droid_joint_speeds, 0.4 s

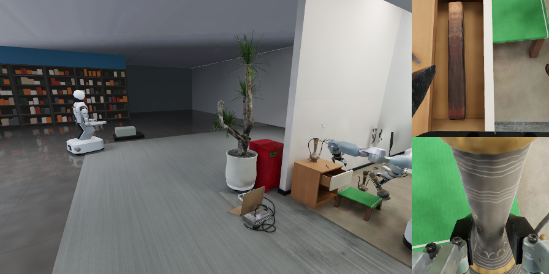R joints 7 43 -74 130 123 4 87, 358 -165 293, 42 -17 -89, -9 -99 14, 28. L joints -41 -44 75 -60 -46 8 84, 579 202 533, -3 -57 -82, -100 6 0, 101. Camera -285 2298 1271, 83 -50 -24, -51 -86 0

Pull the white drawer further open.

[0.13, 0.36, -0.11, -0.53, 0.19, -0.26, -0.09, 1.00, 0.11, -0.02, 0.10, -0.14, 0.15, 0.04, -0.23, 0.38]
